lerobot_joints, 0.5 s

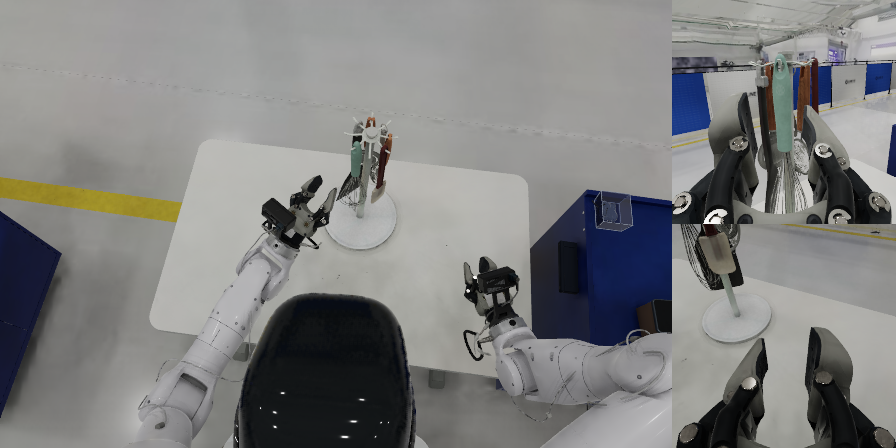R joints -138 43 88 -115 26 12 -66, 463 -288 257, 92 34 -18, 34 -94 0, 32. L joints 52 -77 -58 -72 70 -12 33, 580 45 363, 67 -55 49, -61 -79 -5, 37. Camera 78 -8 1292, 41 3 -91, 7 -100 0
{"right_j1.pos": -137.9, "right_j2.pos": 43.3, "right_j3.pos": 88.2, "right_j4.pos": -115.1, "right_j5.pos": 25.6, "right_j6.pos": 12.4, "right_j7.pos": -66.5, "right_grip.pos": 28, "left_j1.pos": 51.7, "left_j2.pos": -76.9, "left_j3.pos": -58.4, "left_j4.pos": -72.3, "left_j5.pos": 70.1, "left_j6.pos": -12.4, "left_j7.pos": 32.7, "left_grip.pos": 32}

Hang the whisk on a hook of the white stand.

{"right_j1.pos": -137.9, "right_j2.pos": 43.3, "right_j3.pos": 88.2, "right_j4.pos": -115.1, "right_j5.pos": 25.6, "right_j6.pos": 12.4, "right_j7.pos": -66.5, "right_grip.pos": 29, "left_j1.pos": 52.6, "left_j2.pos": -76.3, "left_j3.pos": -58.5, "left_j4.pos": -73.6, "left_j5.pos": 69.9, "left_j6.pos": -12.3, "left_j7.pos": 32.5, "left_grip.pos": 33}
